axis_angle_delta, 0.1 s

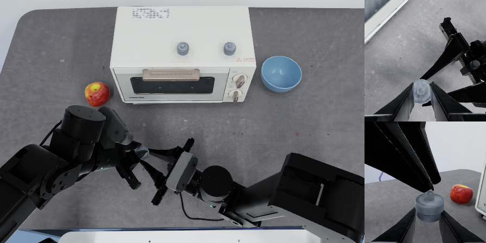R 232 107 135, 51 86 -1, 86 -51 1, 25. L 233 117 177, 38 -54 -75, -82 -57 0, 19. Camera 5 23 779, 44 0 -90, -2 -100 -1

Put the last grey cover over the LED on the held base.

right position: 0.0 0.0 0.0; gripper: 0.0
left position: 0.0 -0.1 0.8; rotation: 0.15 0.76 0.63 6.7; gripper: 2.4
